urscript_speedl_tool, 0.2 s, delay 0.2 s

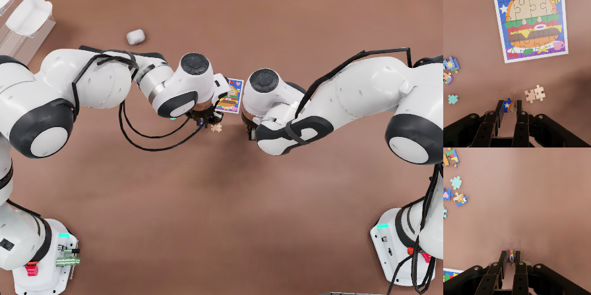R 94 1273 531, 0 100 5, -1 5 -100, 17. L -59 1265 547, 2 100 -1, 95 -2 -31, 19. Camera 1302, 0 94 34, 100 0 0

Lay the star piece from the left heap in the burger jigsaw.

speedl(in_tool([-0.003, 0.003, 0.002, 0.01, -0.01, 0.00]), a=5) # right
rq_move(204) # right
speedl(in_tool([-0.007, 0.022, 0.015, -0.03, -0.01, -0.04]), a=5) # left
rq_move(199) # left
